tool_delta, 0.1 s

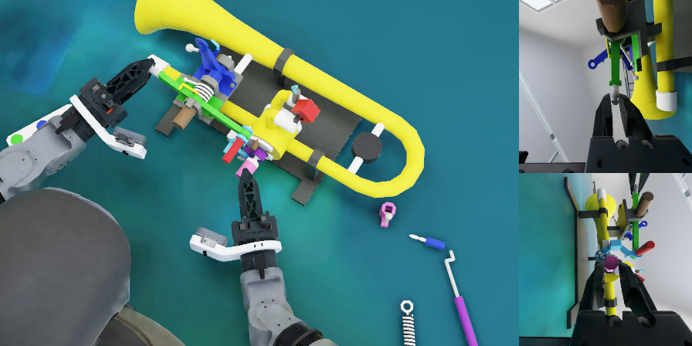R -19 878 330, -15 -9 98, 5 -100 -8, 18. L -149 799 459, 74 -13 65, -3 97 23, 10. Camera 949, 0 93 36, 100 0 0

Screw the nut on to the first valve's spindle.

R499499500501500500514 L502499500501501500493
